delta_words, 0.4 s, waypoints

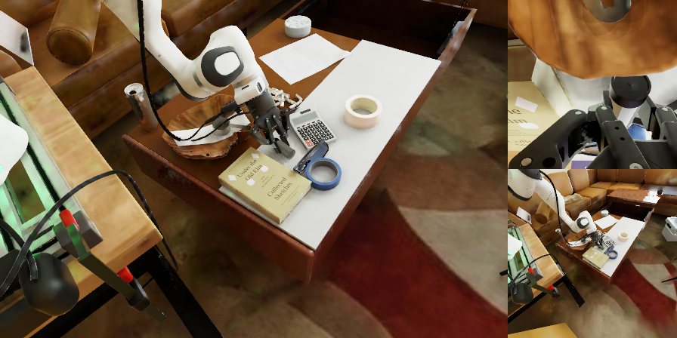R 22 669 609, 39 80 -46, 75 2 66, 31. Camera 699, -7 78 62, 100 9 0

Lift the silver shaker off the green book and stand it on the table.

R left 1 up 4 away 8 tipaway 2 cw 2 close 31
